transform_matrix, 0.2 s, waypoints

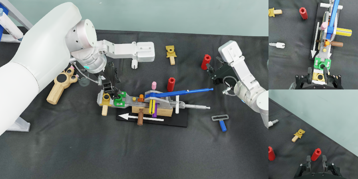R 666 -154 105, 77 41 -50, 58 -78 25, 28. L 562 129 128, 6 -31 -95, -99 -14 -2, 28. Camera 141 45 955, 45 4 -89, 8 -100 0
right matrix: 0.283 0.575 0.767 0.666 0.479 -0.778 0.407 -0.154 0.831 0.253 -0.496 0.105; gripper: 0.028
left matrix: 0.122 -0.991 0.063 0.562 -0.942 -0.135 -0.308 0.129 0.313 -0.022 -0.949 0.128; gripper: 0.028

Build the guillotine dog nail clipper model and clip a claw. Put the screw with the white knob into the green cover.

right matrix: 0.366 0.490 0.791 0.663 0.362 -0.858 0.364 -0.153 0.857 0.154 -0.491 0.094; gripper: 0.029
left matrix: 0.242 -0.961 0.133 0.575 -0.908 -0.273 -0.317 0.125 0.341 -0.044 -0.939 0.130
